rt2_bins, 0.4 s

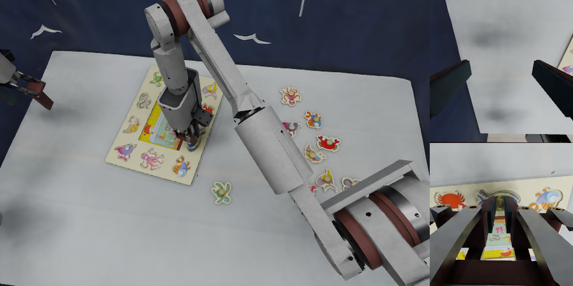R 474 52 32, -1 -1 -100, -96 27 1, 12. L 476 405 110, 1 1 -100, -2 -100 -1, 78. Camera 225 -63 585, 39 10 -91, 13 -99 -5

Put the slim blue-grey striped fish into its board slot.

0 124 127 124 128 128 126 255 128 128 128 128 128 128 0
